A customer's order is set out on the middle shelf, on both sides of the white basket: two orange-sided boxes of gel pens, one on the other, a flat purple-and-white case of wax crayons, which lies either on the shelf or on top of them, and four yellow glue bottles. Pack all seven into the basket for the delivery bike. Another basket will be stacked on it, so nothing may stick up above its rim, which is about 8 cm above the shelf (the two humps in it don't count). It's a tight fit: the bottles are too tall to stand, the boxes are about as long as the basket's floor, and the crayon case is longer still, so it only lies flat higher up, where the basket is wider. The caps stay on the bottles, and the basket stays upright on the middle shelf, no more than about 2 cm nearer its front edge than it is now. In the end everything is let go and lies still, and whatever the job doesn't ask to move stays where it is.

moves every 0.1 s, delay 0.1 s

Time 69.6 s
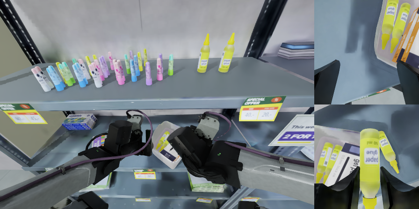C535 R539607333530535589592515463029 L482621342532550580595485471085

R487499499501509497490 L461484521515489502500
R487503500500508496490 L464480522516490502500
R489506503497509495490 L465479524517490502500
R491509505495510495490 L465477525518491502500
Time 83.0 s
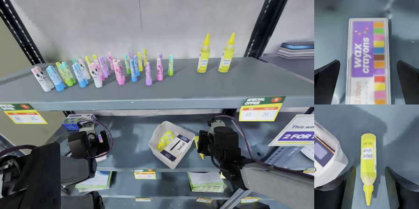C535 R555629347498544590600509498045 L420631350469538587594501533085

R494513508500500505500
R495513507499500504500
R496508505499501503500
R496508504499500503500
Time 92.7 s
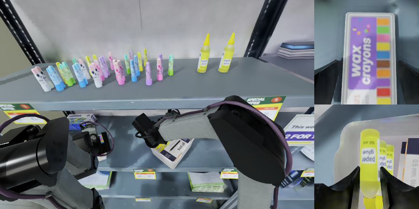C535 R511623360538546580580527446029 L418640354469543585594499534085

R493507503500499507490 L500498504
R494506503500499507490 L500498503
R494506503500499507490 L500498502
R494505502501499506490 L500498502
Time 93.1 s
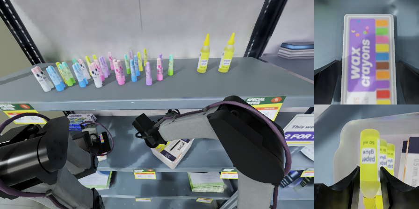C535 R511624360537547580580528446029 L419640355471543585594499533085

R495503502501499505490 L500498501
R496500502501499503490 L499498501
R497499502 L499498501
R498499501 L499498501
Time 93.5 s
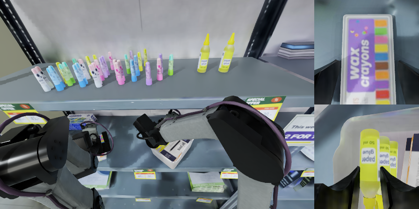C535 R510625361535548580579531447029 L419640355471543585595499532085

L499498501
hold
hold
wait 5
R501499499500500499514 L499499500500500501475
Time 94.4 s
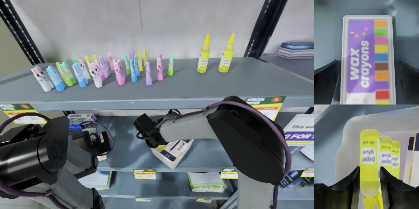C535 R509625361534548581579532447029 L419640355471543586595499532085

R501499499500500500509 L499499500500500501475
R501500499500500499507 L499499500500500501484
R502501498 L499499500500499501487
R502501498 L499499500500499501487
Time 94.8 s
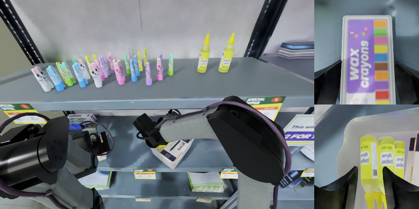C535 R509625362534548581578533448038 L419640355471543586595499532074

R502501498 L500499500500500500487
R502501498
R505490494501502497500 L504497493497500499490
R507478489503503495500 L509494486494501497490
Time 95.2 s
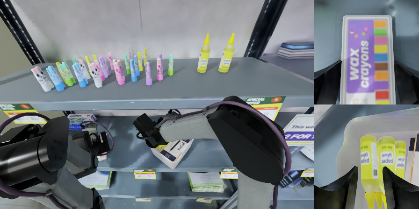C535 R509625361534548581578533448038 L419639355471543586595499532074

R510471484505502493500 L522492481493504496490
R509464482507501493500 L534495478492507494490
R506463485508500495500 L537506478490508493490
R511465480508498496500 L541511478490509493490
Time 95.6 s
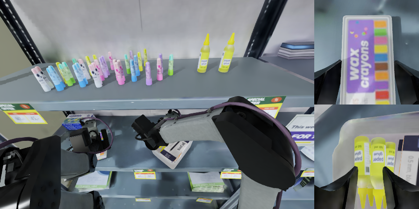C535 R511620357537544582581528448038 L424631353475542587596499528074

R515469475507495496500 L543511479491510493490
R516468471507493496500 L546506482494511493490
R517467471507490496500 L544499485497511493490
R517471471506489496500 L542497486497510494490
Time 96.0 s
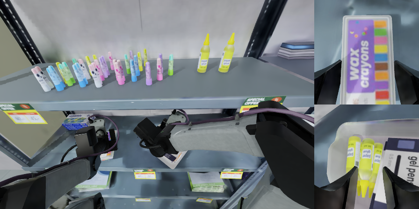C535 R516615350536540585584526452038 L435628351487544589599498516074

R519475471504488495500 L541496488498510494490
R511479480504491497500 L530499490497507495490
R511483483502490497500 L528496492498506495490
R513488482501488497500 L531492492499507495490
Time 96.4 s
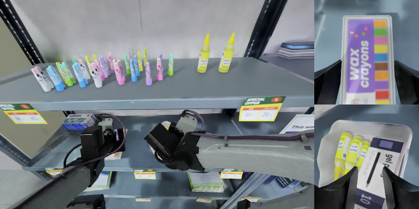C535 R523609339527536589591521464038 L450624349502542591600495500074

R518490478499486496500 L539485494502510495490
R509489484499487499500 L528484497502506495490
R506494487497487498500 L527484498502506496490
R509502486494485496500 L529484498502506496490
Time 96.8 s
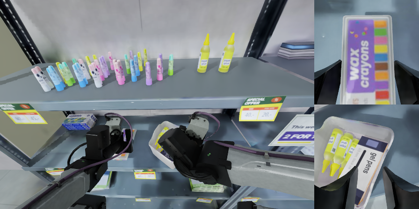C535 R531607333521535591595516472038 L461621347515540590599493487074

R515506483492484495500 L538480496503510495490
R512503487494487497500 L529482498503507495490
R514505489494486496540 L529481500504506495490
R517510488493484495540 L532482501504507495490
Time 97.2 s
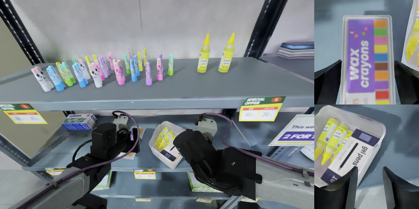C535 R536607329512539591598511483046 L472617346527537589596491475074

R522512486493482496533 L540479501505509495490
R513507489494484497511 L531478505506506494490
R508510491494484497506 L533479505506506494490
R505515493494483496500 L536478504506507494490
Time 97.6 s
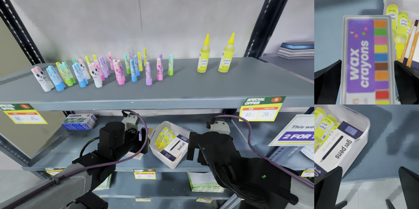C535 R545610326506543590599509489087 L482615344537536585593491463074

R510520493494484496500 L545476502506510493490
R504512494496486498500 L535475504506506493490
R500507496497485500500 L534478504505506493490
R499506497498485500500 L537482502504507493490
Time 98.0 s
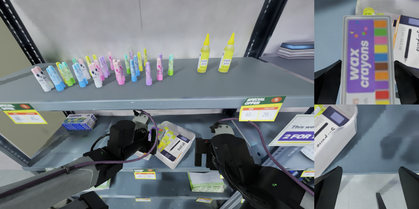C535 R551616324501549587600502497087 L494613343548536580587491452074

R504507497498487501500 L546485500502510493490
R499504498499487501500 L539485501502508493490
R498501499500486501500 L539488504501507494490
R499499499501486502500 L542492506499508495490
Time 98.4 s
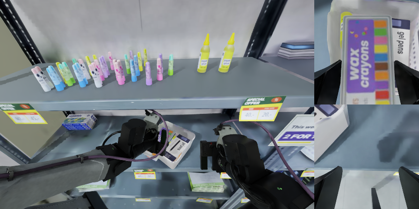C535 R556620323498553585600500502087 L505614342556537574582491443074

R503498499502487502500 L547497506496509496490
R505496499502486501500 L545501511495508496490
R506495499502484501500 L542502514494507496490
R508493499503483501500 L531499510496505495490
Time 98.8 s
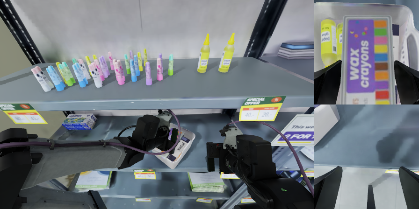C535 R563622322498556583600500503087 L516617345559543568578490438074

R508490500504481500500 L521494504498504494490
R497489502505481500500 L513491499500503493490
R494487505506483500500 L512490499500502493490
R495483507508486500500 L511490500500502493490
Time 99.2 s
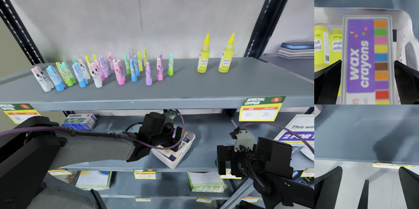C535 R571624320495559581600501506087 L520618347561545565577489437074

R502483507508492500500 L511491499500502494490
R504483507507494500500 L509492500500502495490
R501483508508494500500 L507494500500501496490
R501483509507494500500 L504497500
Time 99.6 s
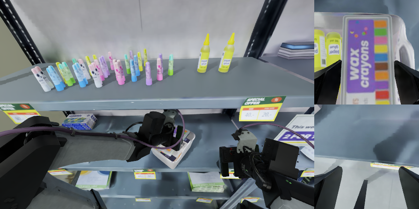C535 R573625320493559581600501508087 L522616347563542565575485436074

R502482509508495500500 L502500500
R502482509507496500500 L500502500
R502481510508496499500 L500502500
R500481510508495499500
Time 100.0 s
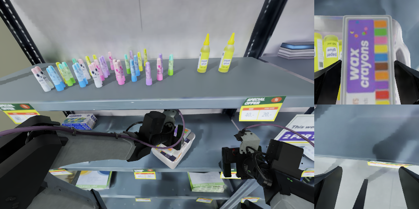C535 R575626319493559580600502507087 L523616347565541564575484435074

R499480511508495499500
R498480511508494499500
R497479511508494499500
R497479511509494499500
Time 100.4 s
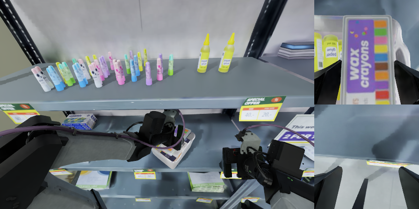C535 R575626319493560580600502507087 L523616347565541564575484435074

R497478511509495499500
R498482510508496499500
R499487508506497499500
R500492506504498499500
